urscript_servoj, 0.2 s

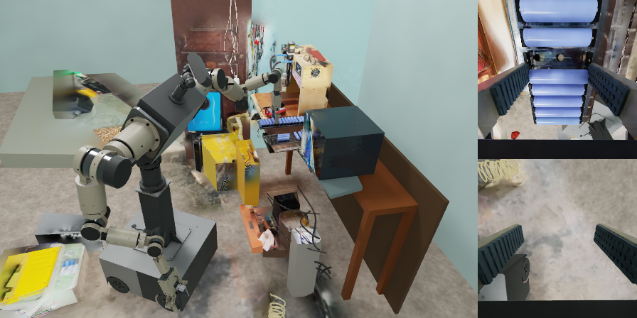R joints 117 -87 68 82 -9 -59 -153, 403 -440 -237, 30 -2 -95, -2 -100 2, 76. L joints -135 -42 76 -101 -50 119 -29, 459 726 71, 0 -1 -100, 51 -86 1, 65. Base. Head 52 58. Camera 940 -1171 1127, -29 77 -57, 93 36 0
servoj([2.0501, -1.5247, 1.1909, 1.4292, -0.1602, -1.0292, -2.6752]) # right
rq_move(0) # right
servoj([-2.3624, -0.7272, 1.3230, -1.7604, -0.8674, 2.0709, -0.5115]) # left
rq_move(36) # left
set_base([0.000, 0.000, 0.0000])
set_head([0.9113, 1.0131])

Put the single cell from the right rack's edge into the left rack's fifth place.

servoj([-2.3552, -0.7311, 1.3232, -1.7578, -0.8622, 2.0619, -0.5078]) # left
rq_move(64) # left
set_head([0.9102, 1.0127])
